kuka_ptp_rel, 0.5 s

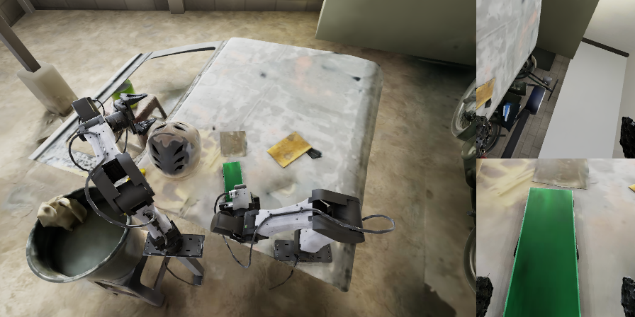R joints 85 82 32 -18 56 60, 164 7 80, 85 13 -51, 18 -98 6, 94. L joints 39 95 79 -33 79 -58, 386 330 295, 71 -69 -15, 30 11 95, 93. Camera -192 -3 935, 52 2 -85, 5 -100 1

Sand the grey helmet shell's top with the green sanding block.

R: PTP_REL {A1 -0.03, A2 0.15, A3 0.22, A4 0.10, A5 0.00, A6 -0.10}
R: GRIP(93.9)
L: GRIP(94.0)
